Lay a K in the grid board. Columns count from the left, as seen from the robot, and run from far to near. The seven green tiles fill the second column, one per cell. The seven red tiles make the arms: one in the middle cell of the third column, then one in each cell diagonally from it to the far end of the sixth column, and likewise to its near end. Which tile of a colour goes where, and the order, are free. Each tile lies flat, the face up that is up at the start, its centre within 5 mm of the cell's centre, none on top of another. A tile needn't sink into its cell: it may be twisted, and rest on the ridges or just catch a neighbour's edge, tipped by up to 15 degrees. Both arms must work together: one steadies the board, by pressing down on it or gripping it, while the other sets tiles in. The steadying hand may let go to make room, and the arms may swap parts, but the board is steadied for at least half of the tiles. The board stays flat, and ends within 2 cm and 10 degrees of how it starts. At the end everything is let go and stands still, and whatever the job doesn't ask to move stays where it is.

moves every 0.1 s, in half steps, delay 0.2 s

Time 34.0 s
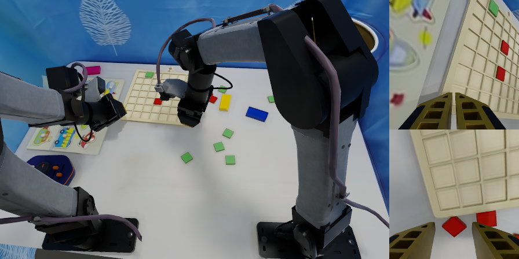C556 R489636350481598505530501596042 L440636356535574557583447519002

R521506495 L498508495
R521502495 L498508495
R521500495 L498508495
R521500495 L498508495
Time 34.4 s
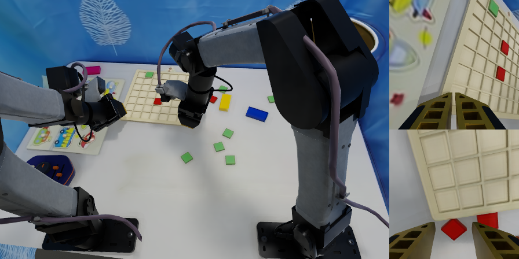C556 R489637350481598506530500595042 L440636356535574557583447519002

R521500495 L498508495
R521500495 L498508495
R515496496 L498508495
R507490499 L498508495
R502488501 L498508495
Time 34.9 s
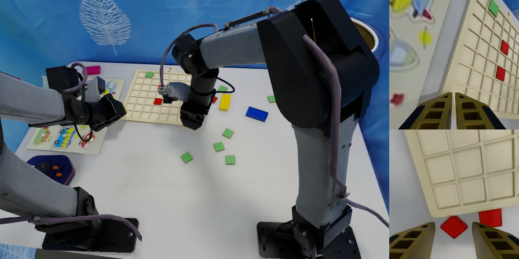C556 R491639349482598504531502595042 L440636356535574557583447519002

R501488503 L498508495
R501494503 L500508496
L500508496
L498508495
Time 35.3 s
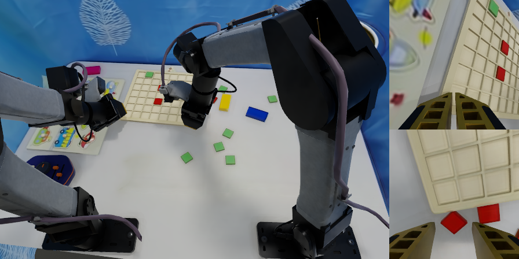C556 R491637350481598506532501595042 L440636356535574557583447519002

L498508495
R500508500 L498508495
R500514500 L498508495
R501518498 L498508495
R502518496 L498508495
R502516496 L498508495
